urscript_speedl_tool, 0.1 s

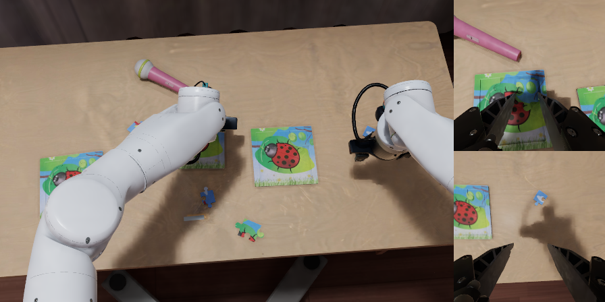R 319 988 381, 6 100 7, 100 -7 5, 57. L -46 1059 486, 1 94 34, 100 1 -6, 39. Camera 1091, 0 93 37, 100 0 0

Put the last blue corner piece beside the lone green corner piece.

speedl(in_tool([0.000, 0.000, 0.000, 0.00, 0.00, 0.00]), a=5) # right
rq_move(77) # right
speedl(in_tool([0.003, -0.001, 0.007, 0.02, -0.07, -0.04]), a=5) # left
rq_move(144) # left
